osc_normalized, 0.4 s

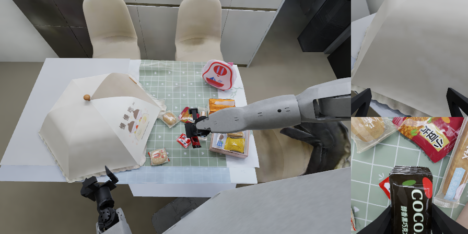R 410 -223 117, 29 -2 -96, -37 -92 -9, 42. L 449 260 170, 94 2 -34, 2 -100 0, 89. Base. Head -32 64. Camera 181 20 964, 37 -23 -90, -53 -85 0

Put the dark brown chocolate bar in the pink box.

[-0.155, -0.281, -0.028, 0.015, -0.035, -0.165, 1.00, 0.000, 0.000, 0.000, 0.000, 0.000, 0.000, -0.98, 0.000, 0.000, 0.000, 0.000, 0.000]
